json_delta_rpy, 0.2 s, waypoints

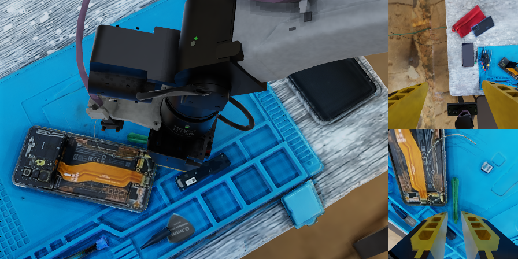R 243 -52 23, 4 17 -99, 75 -65 -8, 23. L 275 443 307, 46 -1 -89, -2 -100 0, 94. Camera 56 30 667, 28 -16 -95, -50 -87 0

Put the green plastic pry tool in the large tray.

{"right": {"position": {"x": -1.1, "y": -3.4, "z": -11.8}, "rotation": {"roll": -0.8, "pitch": 0.2, "yaw": 0.1}}, "left": {"position": {"x": -0.1, "y": 0.0, "z": 0.0}}}
